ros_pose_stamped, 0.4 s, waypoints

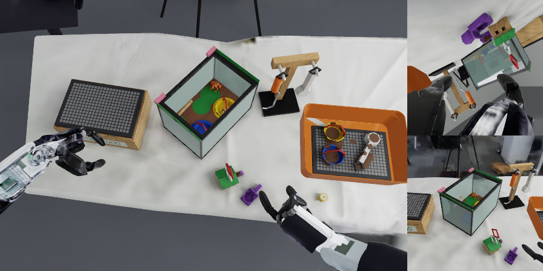R 297 -163 79, 79 49 -37, -30 83 46, 65, tips 19 -17 149, 14 65 149, 0 30 93, -13 21 91, -33 33 92. L 334 236 108, 20 -74 -64, 96 26 0, 34, tips 19 9 148, 29 64 138, 28 31 78, 40 30 74, 52 31 72. Camera 143 -19 770, 37 5 -93, 12 -99 0
right_pose: {position: {x: 0.2972, y: -0.1628, z: 0.0792}, orientation: {x: -0.014, y: 0.827, z: 0.289, w: 0.482}}
right_gripper: {position: 0.0655}
right_thumb: {thumb_x: 0.0195, thumb_y: -0.0173, thumb_z: 0.1489}
right_index: {index_x: 0.0141, index_y: 0.0652, index_z: 0.1485}
right_middle: {middle_x: -0.0002, middle_y: 0.0298, middle_z: 0.0927}
right_ring: {ring_x: -0.0132, ring_y: 0.0206, ring_z: 0.0911}
right_little: {little_x: -0.0334, little_y: 0.0327, little_z: 0.0923}
left_pose: {position: {x: 0.3339, y: 0.2364, z: 0.1081}, orientation: {x: 0.550, y: 0.720, z: -0.255, w: 0.337}}
left_gripper: {position: 0.0335}
left_thumb: {thumb_x: 0.0186, thumb_y: 0.0089, thumb_z: 0.1480}
left_index: {index_x: 0.0292, index_y: 0.0640, index_z: 0.1376}
left_middle: {middle_x: 0.0281, middle_y: 0.0314, middle_z: 0.0784}
left_ring: {ring_x: 0.0398, ring_y: 0.0302, ring_z: 0.0744}
left_little: {little_x: 0.0516, little_y: 0.0315, little_z: 0.0723}

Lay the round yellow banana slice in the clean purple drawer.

right_pose: {position: {x: 0.2990, y: -0.1876, z: 0.0719}, orientation: {x: 0.183, y: 0.844, z: 0.314, w: 0.394}}
right_gripper: {position: 0.0562}
right_thumb: {thumb_x: 0.0195, thumb_y: -0.0171, thumb_z: 0.1490}
right_index: {index_x: 0.0137, index_y: 0.0621, index_z: 0.1484}
left_pose: {position: {x: 0.3339, y: 0.2366, z: 0.1081}, orientation: {x: 0.550, y: 0.720, z: -0.255, w: 0.337}}
left_gripper: {position: 0.0362}
left_thumb: {thumb_x: 0.0185, thumb_y: 0.0097, thumb_z: 0.1478}
left_index: {index_x: 0.0292, index_y: 0.0639, index_z: 0.1376}
